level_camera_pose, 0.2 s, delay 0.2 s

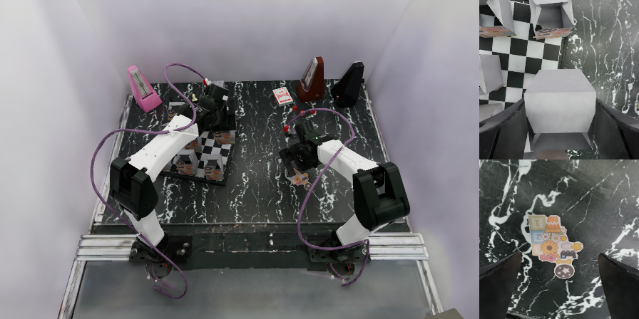R 198 905 454, -14 94 32, 91 0 41, 88. L -86 760 559, 12 75 65, 99 -13 -4, 62. Camera 956, -3 88 48, 100 3 0
R550726363486594532591500541088 L479690390512575565599487496062

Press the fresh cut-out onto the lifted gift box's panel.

R550726363487594531591499541089 L475686393510568572599488498058
